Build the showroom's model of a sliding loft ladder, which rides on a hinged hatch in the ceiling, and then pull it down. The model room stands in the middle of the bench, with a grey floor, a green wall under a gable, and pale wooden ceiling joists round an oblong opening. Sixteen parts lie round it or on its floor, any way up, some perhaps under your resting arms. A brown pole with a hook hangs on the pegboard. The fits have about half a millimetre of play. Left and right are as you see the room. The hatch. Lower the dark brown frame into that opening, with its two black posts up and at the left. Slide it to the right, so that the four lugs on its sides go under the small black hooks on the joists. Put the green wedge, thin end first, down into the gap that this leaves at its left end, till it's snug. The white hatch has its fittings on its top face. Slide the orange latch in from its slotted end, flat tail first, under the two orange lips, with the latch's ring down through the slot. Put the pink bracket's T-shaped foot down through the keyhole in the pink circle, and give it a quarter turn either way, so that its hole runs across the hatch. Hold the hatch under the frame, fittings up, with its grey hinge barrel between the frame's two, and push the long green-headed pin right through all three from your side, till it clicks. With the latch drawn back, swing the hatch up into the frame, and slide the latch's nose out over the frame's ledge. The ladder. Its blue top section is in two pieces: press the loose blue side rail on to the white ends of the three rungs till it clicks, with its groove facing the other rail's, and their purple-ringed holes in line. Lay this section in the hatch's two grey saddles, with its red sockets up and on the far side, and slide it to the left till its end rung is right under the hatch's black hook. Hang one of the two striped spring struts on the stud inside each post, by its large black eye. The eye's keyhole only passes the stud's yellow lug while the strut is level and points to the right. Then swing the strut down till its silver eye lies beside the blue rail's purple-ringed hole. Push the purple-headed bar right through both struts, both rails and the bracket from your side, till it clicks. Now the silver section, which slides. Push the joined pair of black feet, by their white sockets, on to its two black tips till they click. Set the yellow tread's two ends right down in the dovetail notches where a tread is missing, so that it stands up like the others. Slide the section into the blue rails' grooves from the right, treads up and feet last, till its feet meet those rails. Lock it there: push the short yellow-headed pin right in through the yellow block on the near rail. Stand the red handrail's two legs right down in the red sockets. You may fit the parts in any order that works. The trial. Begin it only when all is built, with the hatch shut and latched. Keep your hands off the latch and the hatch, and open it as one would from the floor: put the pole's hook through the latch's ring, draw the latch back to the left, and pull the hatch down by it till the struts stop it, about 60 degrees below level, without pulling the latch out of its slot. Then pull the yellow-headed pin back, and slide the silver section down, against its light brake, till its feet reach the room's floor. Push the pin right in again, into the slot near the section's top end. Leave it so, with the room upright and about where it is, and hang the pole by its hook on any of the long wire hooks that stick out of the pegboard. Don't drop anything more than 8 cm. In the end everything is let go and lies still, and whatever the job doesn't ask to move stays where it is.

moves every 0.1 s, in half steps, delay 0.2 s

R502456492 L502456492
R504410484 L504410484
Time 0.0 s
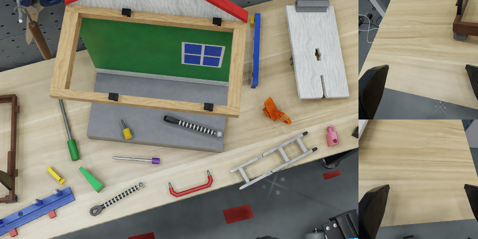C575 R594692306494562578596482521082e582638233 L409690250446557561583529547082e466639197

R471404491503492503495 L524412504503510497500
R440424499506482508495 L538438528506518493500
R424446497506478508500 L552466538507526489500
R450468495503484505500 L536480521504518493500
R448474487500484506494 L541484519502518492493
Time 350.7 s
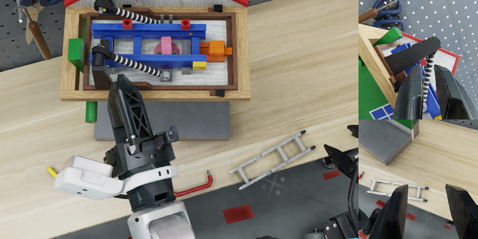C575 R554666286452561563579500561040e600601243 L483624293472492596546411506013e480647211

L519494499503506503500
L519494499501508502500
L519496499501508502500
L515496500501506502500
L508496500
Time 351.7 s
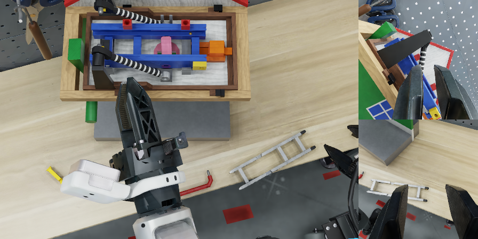C575 R554666286452561563579500561040e600601243 L486623292474490596547412504013e480647210

L499504496500504516500
L501508490498510532500
L503512486497514543500
L503512486497514543500
L503514486496514540500
L503518486496514540500
L503522486494516542500
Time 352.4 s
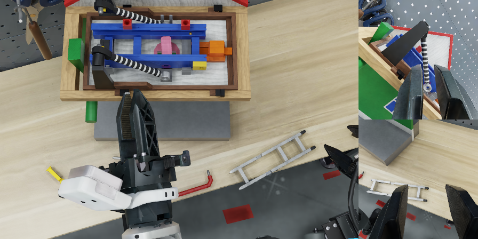C575 R554666286452561563579500561040e600601243 L487626289488488599571429499013e471644205

L503526486494516542500
L503530486492516541500
L503532486492516539500
L502536486490518541500
L499540487488518540500
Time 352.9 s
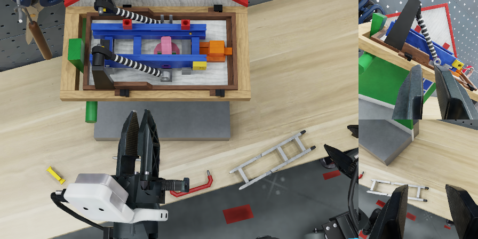C575 R554666286452561563579500561040e600601243 L489633286507493600589455491013e461638201

L499546489486518540500
L498550491486518540500
L496554493486520540500
L496556493486520540500
L497556497486522538505
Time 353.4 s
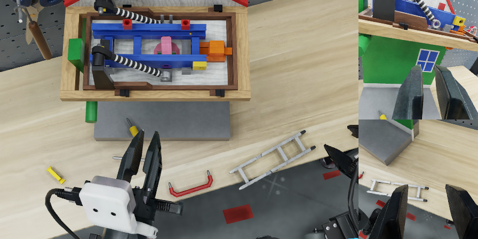C575 R554666286452561563579500561040e600601243 L491643282524508597596481478013e454631201

L498558500486522538505
L497560503484524537505
L499562506484524537500
L499560510484524537500
L501560513484524537500
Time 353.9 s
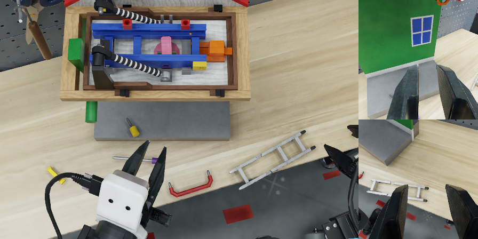C575 R554666286452561563579500561040e600601243 L493655282539526588591504459019e449628205

L501558513484524539500
L499558512484524539500
L498554510484522537506
L496554509482520537506
L492550508480518538505
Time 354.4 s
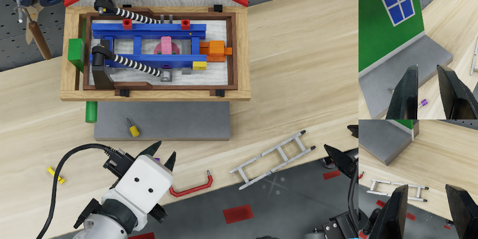C575 R554666286452561563579500561040e600601243 L496666283547547575576522438022e448627214

L485548509479518540500
L480546505479516540500
L478544505479514540500
L478540507478512540500
L478536507478510538500
